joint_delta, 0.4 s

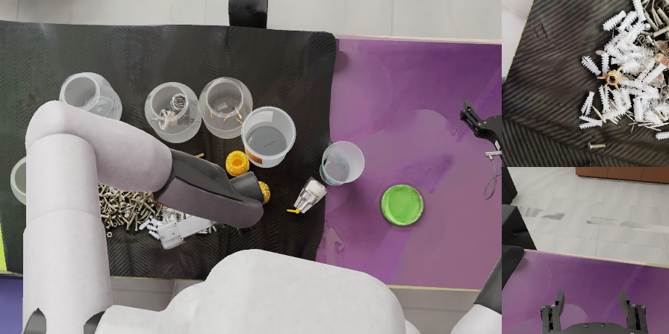R joints -9 8 22 -97 -11 28 41, 474 -316 217, 80 23 -56, 27 -96 0, 70. L joints -57 22 126 -87 85 -37 -31, 215 100 11, 0 0 -100, 84 55 0, 0. Camera 108 55 1270, 17 3 -99, 18 -98 0

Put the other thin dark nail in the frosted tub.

L477519492455480485476499
